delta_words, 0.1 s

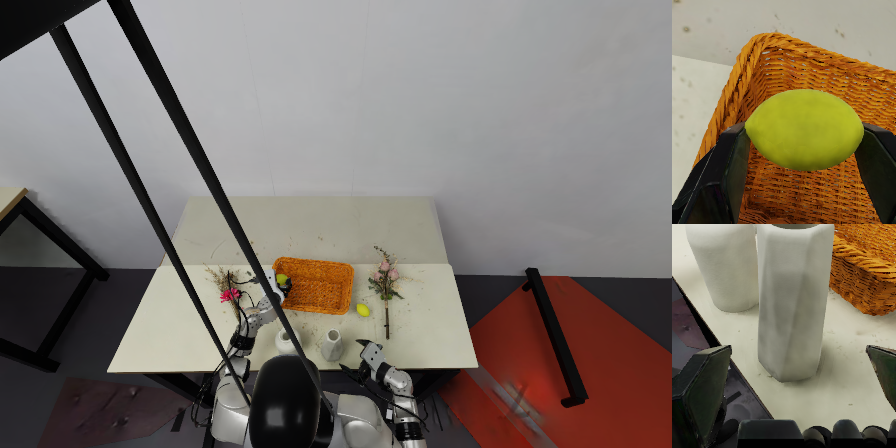R 67 920 277, -75 38 55, 60 1 80, 82. L -161 891 497, 8 50 86, 97 -25 6, 53. Camera 1014, 2 76 64, 100 -2 0

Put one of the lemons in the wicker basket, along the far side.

L right 27 down 10 away 25 tipnear 2 cw 3 tipleft 5 close 15
